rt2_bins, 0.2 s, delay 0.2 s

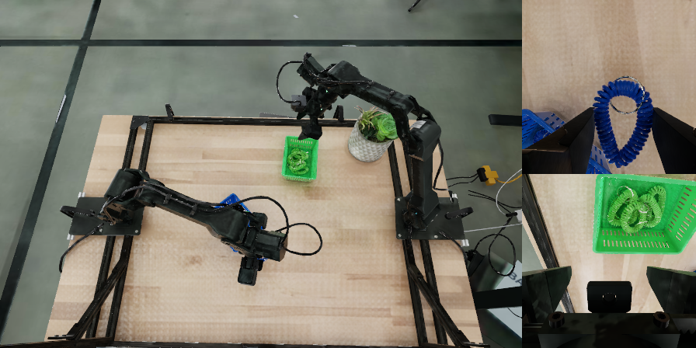R 270 -100 138, -11 39 -91, -99 -1 12, 79. L -128 25 98, -4 -23 -97, -99 17 0, 36. Camera -308 18 1030, 42 1 -91, 2 -100 0

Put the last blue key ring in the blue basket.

0 128 128 128 128 128 129 0 144 135 126 134 126 140 255
